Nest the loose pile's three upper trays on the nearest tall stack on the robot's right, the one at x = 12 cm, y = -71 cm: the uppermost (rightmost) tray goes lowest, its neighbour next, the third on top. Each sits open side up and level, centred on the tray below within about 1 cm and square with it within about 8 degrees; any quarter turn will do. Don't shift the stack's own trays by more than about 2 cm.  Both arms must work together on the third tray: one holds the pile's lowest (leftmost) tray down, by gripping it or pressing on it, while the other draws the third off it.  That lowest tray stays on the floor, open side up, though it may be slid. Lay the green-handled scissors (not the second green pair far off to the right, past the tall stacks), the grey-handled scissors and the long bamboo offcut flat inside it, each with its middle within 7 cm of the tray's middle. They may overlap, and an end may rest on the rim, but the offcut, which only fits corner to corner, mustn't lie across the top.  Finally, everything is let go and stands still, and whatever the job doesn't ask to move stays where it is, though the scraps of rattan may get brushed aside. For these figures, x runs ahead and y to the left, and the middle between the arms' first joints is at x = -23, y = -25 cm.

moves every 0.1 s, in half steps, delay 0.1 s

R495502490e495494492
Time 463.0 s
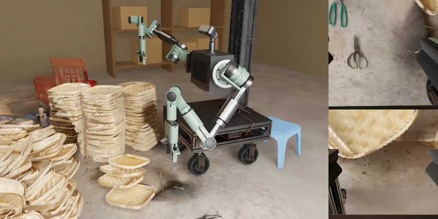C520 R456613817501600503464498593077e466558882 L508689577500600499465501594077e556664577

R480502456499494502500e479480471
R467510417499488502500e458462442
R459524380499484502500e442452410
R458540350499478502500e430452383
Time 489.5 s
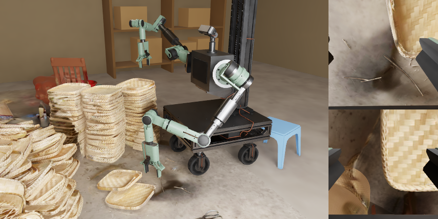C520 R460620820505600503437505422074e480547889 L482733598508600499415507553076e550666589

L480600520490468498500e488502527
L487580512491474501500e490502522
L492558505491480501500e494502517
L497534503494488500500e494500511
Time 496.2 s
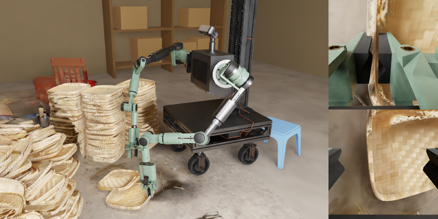C520 R446745672495593462458464416074e452608755 L479762600509599493406511532006e547667596

R495562513e515560510
R502524507e507522505
R500504500
hold
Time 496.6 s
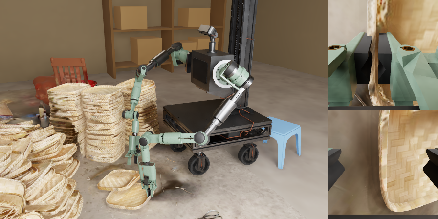C520 R445757674493592462459462417074e455620757 L479762600509599493406511532006e547667596

hold
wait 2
R501512492e510516497
R500536477499500502500e533552493
R503554475499500504500e550576493
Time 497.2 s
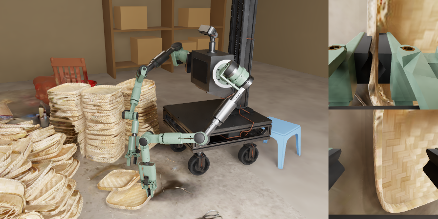C520 R444760671491592461460461417074e458624756 L479762600509599493406511532006e547667596

R507548488e542562496
R505522498e520528499
R504506500
hold
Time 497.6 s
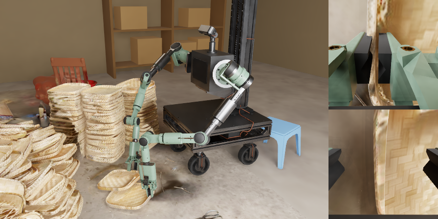C520 R445766669491592461460461417074e464633756 L479762600509599493406511532006e547667596

hold
hold
hold
R500500500500502500460
R500498500500502500460
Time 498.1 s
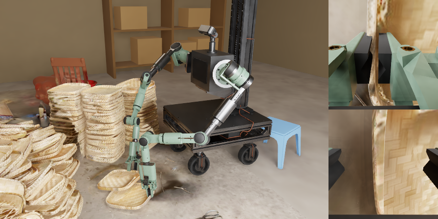C520 R445766669491592461459461418065e464633755 L479762600509599493406511532006e547667596

R500500500500500500460
R498500499500500500460
R499500502500500500475
R500500500500500500490
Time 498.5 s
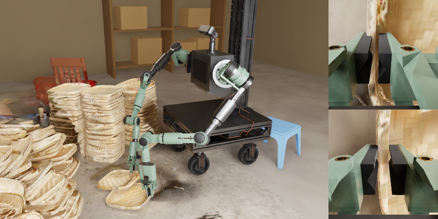C520 R445766669491592461459461417006e464633755 L479762600509599493406511532006e547667596

R498500499500500500495
R500500500500500500495
R500500500500500500495
R499488502
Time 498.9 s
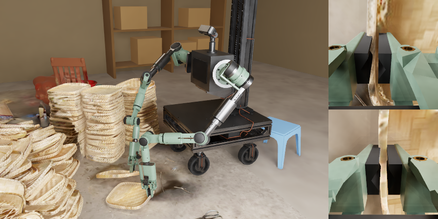C520 R445766669491592461460461417006e463631755 L479762600509599493406511532006e547667596

R499476504
R498456506
R497440508
R498416510502500501495
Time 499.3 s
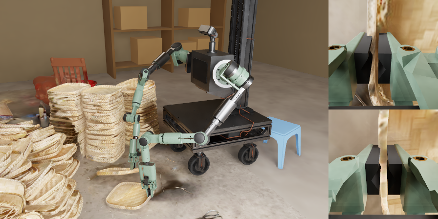C520 R446758671491592461459461418006e458620754 L479762600509599493406511532006e547667596

R503398516
R505390517504500501494
R509392521
R517392523506500500494e490384503
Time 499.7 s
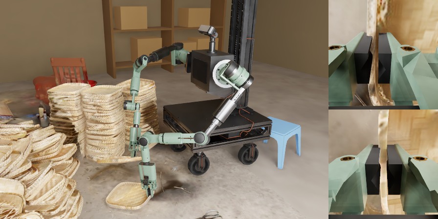C520 R449736675491593464457464417006e453595752 L479762600509599493406511532006e547667596

R518394526506502500494e494390511
R519394528506504500494
R522396532506502500494
R525398535507504498494
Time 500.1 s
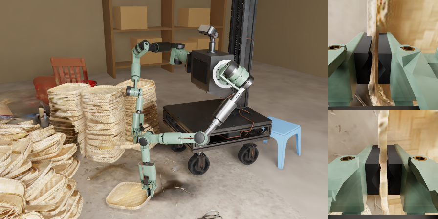C520 R453714683491595470455469416006e453571754 L479762600509599493406511532006e547667596

R529398536507504498494
R530400539507504498494
R530402541506502500494
R530404545504504500494
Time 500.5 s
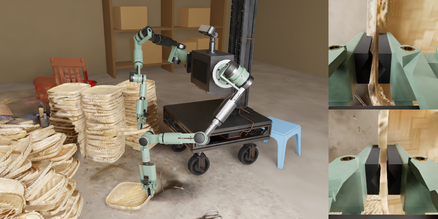C520 R460693692491597475453474416006e457550760 L479762600509599493406511532006e547667596

R531406548505504498494
R531410550507502498494
R531410550504502500494
R531412554504504500495
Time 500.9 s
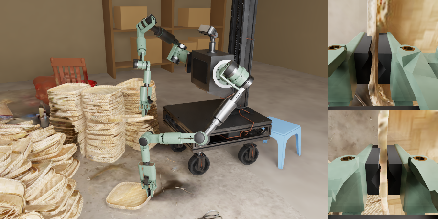C520 R467673703492598480450479416006e461533770 L479762600509599493406511532006e547667596

R532416559
R531418561503502499495
R528418562504502500495
R530422562
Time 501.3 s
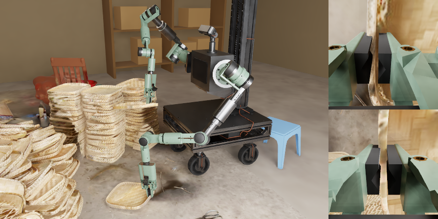C520 R474656717492598484448482416006e467519785 L479762600509599493406511532006e547667596

R530424564503502499495
R528426568
R527430570
R523440560
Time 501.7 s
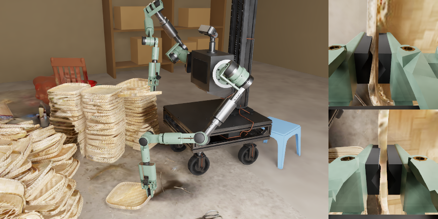C520 R480642730493599485447484417006e471511800 L479762600509599493406511532006e547667596

R518450549
R509474527
R502492505
hold
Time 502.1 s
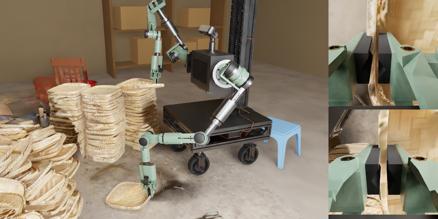C520 R483634739493599485447484417006e475507815 L479762600509599493406511532006e547667596

hold
R480494520503502503495e502498518
R433480578509506510495e511496568
R394468648514512514495e522500632
R391466703519516511495e531516676
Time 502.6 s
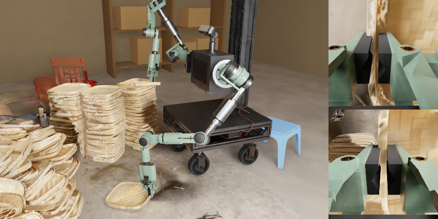C520 R470630755486599492445486418006e478508829 L479762600509599493406511532006e547667596

R419480735520516503495e535542694
R465502732518512492495e535566692
R505522698515506482495e529582662
R525530646511502481495e519578620
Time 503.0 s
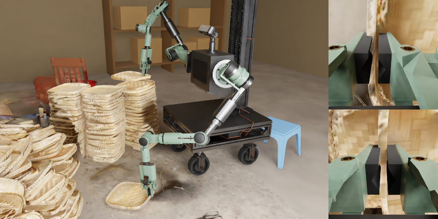C520 R461629804491599509439501421006e484517863 L479762600509599493406511532006e547667596

R523522583505500487495e510552570
R511510528e505522527
R503502503
hold
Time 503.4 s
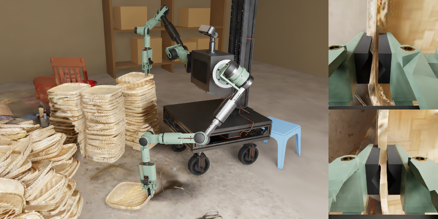C520 R464633815497599511439507421006e486526876 L479762600509599493406511532006e547667596

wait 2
R499516502e494498493
R497546508502502501495e484502492
R500550511e480504490
R502524505e491502497
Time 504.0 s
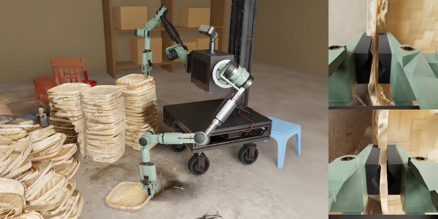C520 R464639816496599512439507421006e484526875 L479762600509599493406511532006e547667596

R500506500
hold
hold
hold
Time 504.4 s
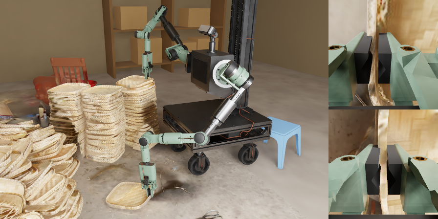C520 R464640816497599512439507421006e483526875 L479762600509599493406511532006e549668596

L515510501503500503495e522512491
L547524505509500510495e578534473
L577528505512500513495e620546463
L568520500508498512495e603534470
L533510497505498504495e548514486
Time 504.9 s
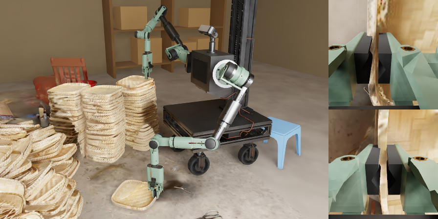C520 R464640816497599512439507421006e483526875 L489766602501600499406502533006e562674591

L509502499
L500498500
hold
hold
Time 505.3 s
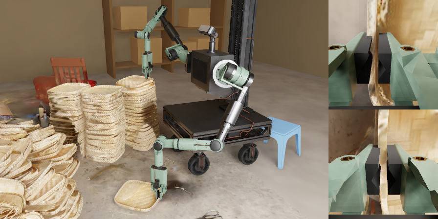C520 R464640816497599512438507422006e483526875 L492767601500600501405500532006e568675590

R500498500500500500540 L500500500500500500540
R500496500500500500540 L500498500500500500540
R502496501500500500540 L500496500500500500540
R500496500500498500540 L500496500500500500540
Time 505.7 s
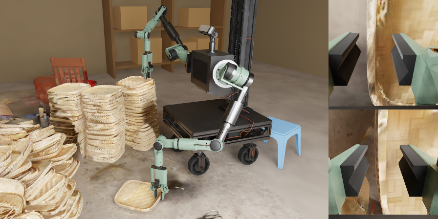C520 R464640816497599512438507421039e484526875 L492767601500600501405500533039e568675590

R500480500500498500529 L500480500498500499528
R500464500500500500518 L500466500498500499517
R500442500500500500505 L500444500
R500426500 L501426498
